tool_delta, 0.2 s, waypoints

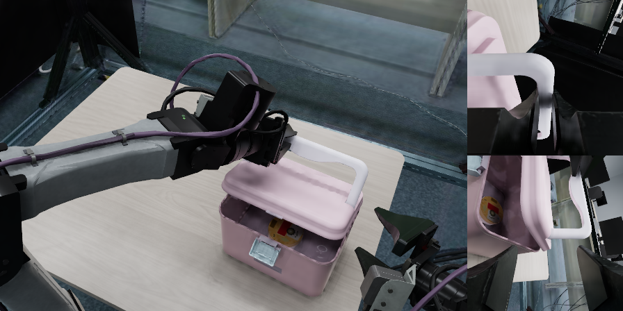R 203 571 374, -70 10 71, 27 -88 38, 69. L 90 538 550, 42 54 73, 27 -84 47, 14. Camera 771, 0 73 68, 100 0 0

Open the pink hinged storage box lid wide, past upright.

R498487516498501491499 L499497501501500500486
